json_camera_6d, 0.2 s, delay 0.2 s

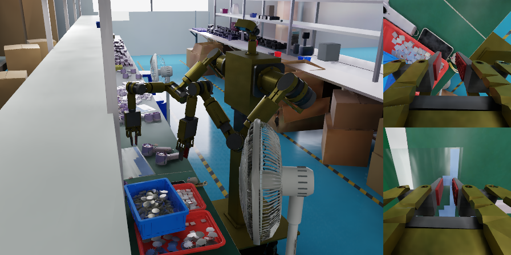R -348 92 2175, 0 94 35, 93 -13 35, 17. L -40 139 1752, -14 90 41, 64 -23 73, 27. Camera 891, 0 -94 -34
{"right": {"position": [-0.348, 0.092, 2.175], "rotation": [-0.376, -0.328, 0.867, 0.927, -0.129, 0.353], "gripper": 0.017}, "left": {"position": [-0.040, 0.139, 1.752], "rotation": [-0.755, -0.369, 0.542, 0.640, -0.234, 0.732], "gripper": 0.027}}

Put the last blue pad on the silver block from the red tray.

{"right": {"position": [-0.298, 0.053, 2.112], "rotation": [-0.478, -0.296, 0.827, 0.877, -0.116, 0.466], "gripper": 0.016}, "left": {"position": [-0.040, 0.139, 1.752], "rotation": [-0.755, -0.369, 0.542, 0.640, -0.234, 0.732], "gripper": 0.027}}
